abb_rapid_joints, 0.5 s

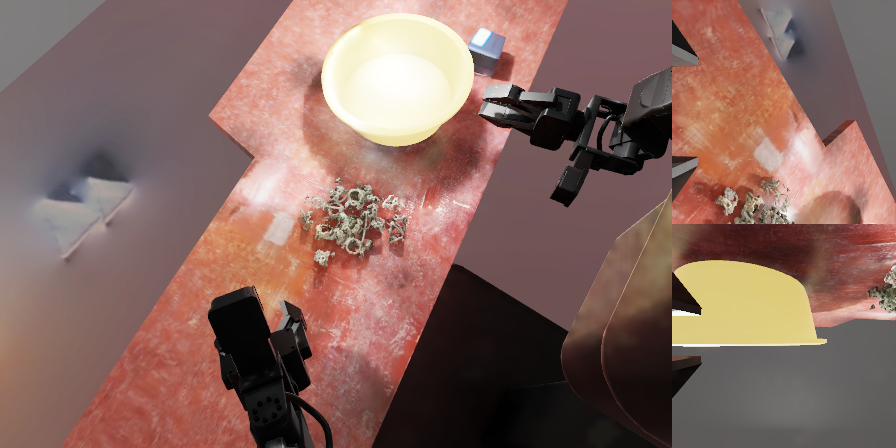R joints 40 -56 36 -106 43 30 -54, 212 -309 87, 98 15 -13, 12 4 99, 31. L joints 28 50 -13 -132 34 38 6, 304 175 101, 58 -40 -71, -56 -83 0, 67. Camera 161 208 711, 21 -31 -93, -83 -56 0
T_ROB_R: MoveAbsJ [39.6,-55.8,36.3,-105.9,42.6,29.6,-54.1], vmax, fine, tool0;
T_ROB_R: g_MoveTo 31.4;
T_ROB_L: MoveAbsJ [27.9,49.6,-13.3,-132.4,34.1,37.8,6.0], vmax, fine, tool0;
T_ROB_L: g_MoveTo 66.9;

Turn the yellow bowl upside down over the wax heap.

T_ROB_R: MoveAbsJ [37.4,-55.4,36.6,-104.0,44.1,29.5,-53.8], vmax, fine, tool0;
T_ROB_R: g_MoveTo 32.4;
T_ROB_L: MoveAbsJ [28.0,49.7,-13.2,-132.4,34.2,37.8,6.0], vmax, fine, tool0;
T_ROB_L: g_MoveTo 67.6;
